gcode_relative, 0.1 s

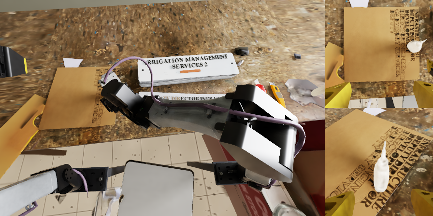R 309 181 100, 59 62 -51, 67 -73 -11, 57. L 275 360 304, 44 1 -90, 2 -100 -1, 67. Camera 60 -2 557, 37 -2 -93, -4 -100 1

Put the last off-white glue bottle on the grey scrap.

T1 G91 G1 X6.1 Y7.4 Z-10.0 A-0.2 B0.2 C-1.0 S57.7
T2 G91 G1 X0.0 Y0.0 Z0.0 A0.0 B0.0 C0.0 S67.7
